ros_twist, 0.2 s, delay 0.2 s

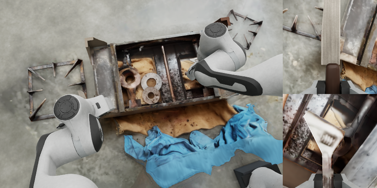R 565 -223 174, -19 -11 -98, 37 -93 3, 13. L 500 312 255, 0 0 -100, 15 -99 0, 18. Camera 365 151 1062, 20 -7 -98, -32 -95 0

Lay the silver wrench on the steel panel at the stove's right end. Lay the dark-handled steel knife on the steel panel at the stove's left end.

right_twist: {linear: {x: 0.006, y: -0.069, z: 0.001}, angular: {x: 0.02, y: 0.03, z: -0.33}}
right_gripper: {position: 0.000}
left_twist: {linear: {x: 0.132, y: -0.063, z: 0.000}, angular: {x: -0.01, y: -0.03, z: -0.27}}
left_gripper: {position: 0.000}
